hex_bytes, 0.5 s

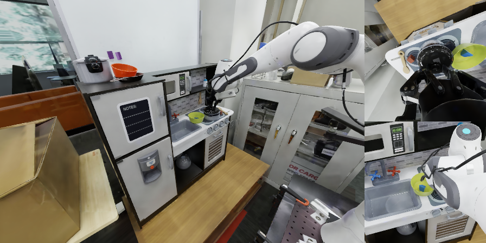R 205 385 919, -12 94 32, -94 -1 -33, 48. Camera 479, -3 48 88, 100 5 0

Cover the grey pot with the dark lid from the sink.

88C7A63D37FB7F87F1738
